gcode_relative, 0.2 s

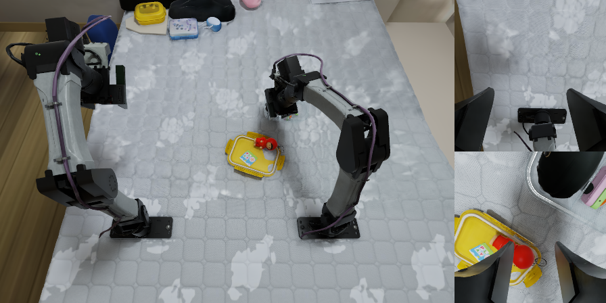R 389 -153 108, 37 20 -91, 25 -96 -11, 49. L 279 362 313, 46 2 -89, 2 -100 -1, 87. Camera -169 36 889, 46 -1 -89, 0 -100 1

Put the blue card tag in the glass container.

T1 G91 G1 X-22.4 Y17.4 Z-2.1 A-0.5 B-1.5 C4.9 S52.0
